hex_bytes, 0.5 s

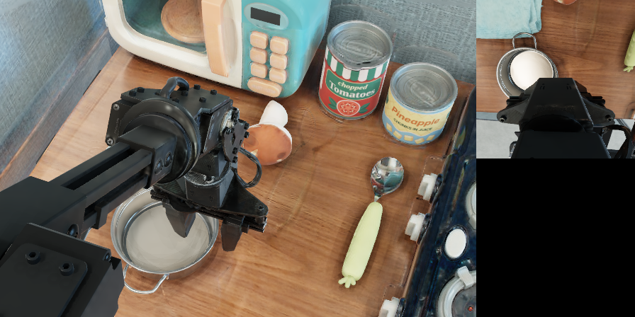R -26 550 307, -1 100 1, 94 1 -33, 36. Camera 614, 0 82 57, 100 0 0

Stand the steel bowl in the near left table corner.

81681795C7FB80C8035C7
